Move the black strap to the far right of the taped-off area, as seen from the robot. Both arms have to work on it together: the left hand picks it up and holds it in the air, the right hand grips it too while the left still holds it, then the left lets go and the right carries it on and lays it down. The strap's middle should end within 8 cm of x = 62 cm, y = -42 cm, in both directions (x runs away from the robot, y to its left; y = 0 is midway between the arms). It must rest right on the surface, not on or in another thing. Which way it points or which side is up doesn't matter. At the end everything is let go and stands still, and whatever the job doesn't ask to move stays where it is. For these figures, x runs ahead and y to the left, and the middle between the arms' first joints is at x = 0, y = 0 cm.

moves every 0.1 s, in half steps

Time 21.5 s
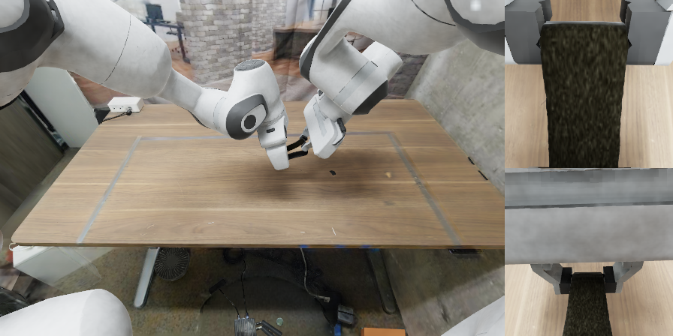C547 R531613378448586500501501600024e549499283 L519624379531595501501501400033e427519311

R504502499 L499502502499500498540
R504504499 L501500502501500498538
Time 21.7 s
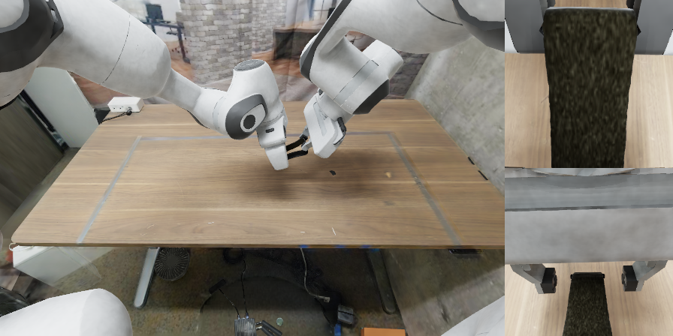C547 R531613378448586500501501600024e549499283 L519624379531595501501501400067e427519311

R504508499 L504500501501502498517
R504510501 L506500500501502498505
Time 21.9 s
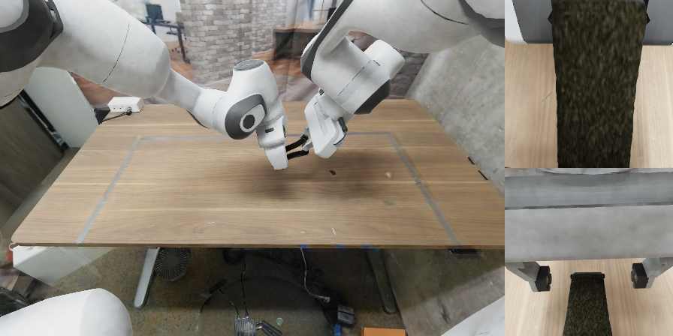C547 R531613378448586500501501600024e550498282 L518625379531595501501501400076e427519311

R501510502 L506500500
R501508504 L506500500
